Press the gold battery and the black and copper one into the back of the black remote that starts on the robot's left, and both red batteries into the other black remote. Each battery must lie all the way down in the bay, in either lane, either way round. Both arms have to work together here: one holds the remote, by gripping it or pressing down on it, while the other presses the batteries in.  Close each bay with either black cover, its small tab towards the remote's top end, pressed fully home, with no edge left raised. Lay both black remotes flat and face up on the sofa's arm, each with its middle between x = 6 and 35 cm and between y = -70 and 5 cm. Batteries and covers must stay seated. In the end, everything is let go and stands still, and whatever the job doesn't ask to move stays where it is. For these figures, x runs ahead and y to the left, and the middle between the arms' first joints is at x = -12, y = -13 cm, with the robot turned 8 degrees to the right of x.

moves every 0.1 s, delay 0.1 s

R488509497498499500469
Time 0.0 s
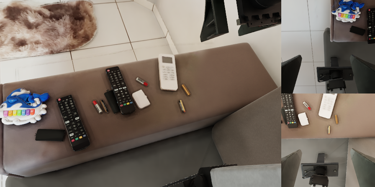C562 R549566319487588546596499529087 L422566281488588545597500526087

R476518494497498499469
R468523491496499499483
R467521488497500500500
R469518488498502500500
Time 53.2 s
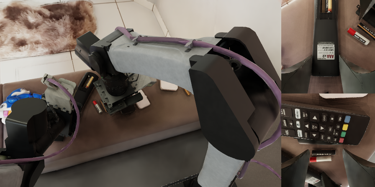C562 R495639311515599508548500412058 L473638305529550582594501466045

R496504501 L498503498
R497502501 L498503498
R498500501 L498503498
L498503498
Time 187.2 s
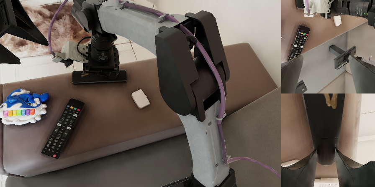C562 R497637335492600500487499599031 L458582315554573541577437512081

R500500500500500500533
R493502498501500498520
R488502497502500496500
R485503497503500494500
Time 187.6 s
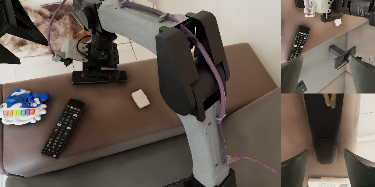C562 R497636335492600500487499599063 L458582315554573541577437512081

R485508495503500493500
R490510494502501493500
R496511496501502494500
R500512499501502494500
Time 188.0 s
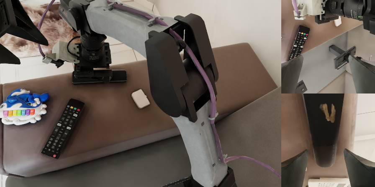C562 R492636335494600502485497599063 L458582315554573541577437512081

R500514499500502494500
R500516498500501494500
R499515497500501495500
R499511497500501496500
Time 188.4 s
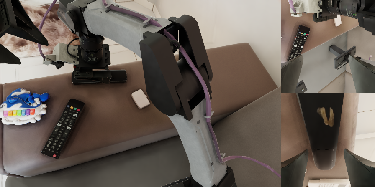C562 R492638335497600501486498599063 L458582315554573541577437512081

R498508497501501496500
R498507498501501497500
R499507497501500497500
R499507497501500497500
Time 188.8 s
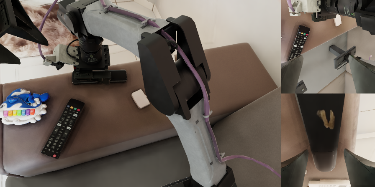C562 R492639335498600501486498599063 L458582315554573541577437512081

R500507496500500496500
R500507496500500497500
R500505499
hold
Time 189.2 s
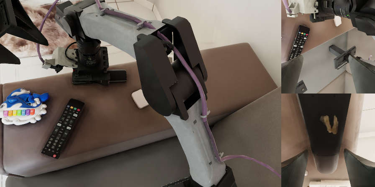C562 R492640334500600501486499599063 L458582315554573541577437512081

hold
hold
hold
hold
R501501499499500500467
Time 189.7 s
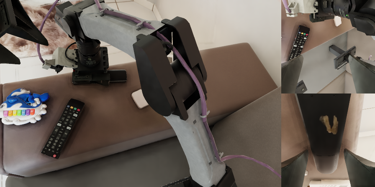C562 R492640334501600502486498599063 L458582315554573541577437512081

R501501499499500500467
R500501499500500500481
R500500500500500500486
R501500499499500500486
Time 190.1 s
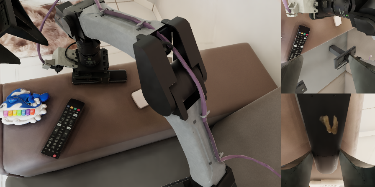C562 R492640334501600502486498599045 L458582315554573541577437512081

R501501499499500500486
R500495500501500501490
R500489500502500502490
R501474499504500504490
R501459500507500508490
R499451502509500510490
R499445505513500516490
R503447504515500519490
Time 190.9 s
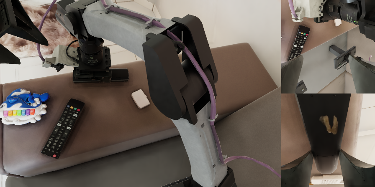C562 R493634333497600506487494599045 L458582315554573541577437512081

R508456499515498521490
R512463499514498521490
R514468497513497521490
R513471496513496521490
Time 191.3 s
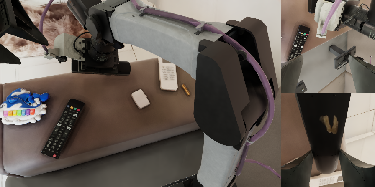C562 R495625333476594523490475596045 L458582315554573541577437512081

R512471495513495521490
R511470495513495521490
R510470496513495521490 L511501502495500494500
R510471495514494521490 L521502504489500489500
